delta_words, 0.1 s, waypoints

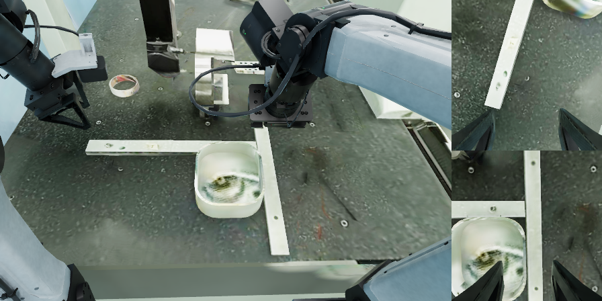R 101 375 383, 1 92 40, 100 -1 2, 45. L -256 366 388, 35 93 11, 33 -2 -94, 60. Camera 553, 3 77 64, 100 -4 0

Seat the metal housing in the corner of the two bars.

done
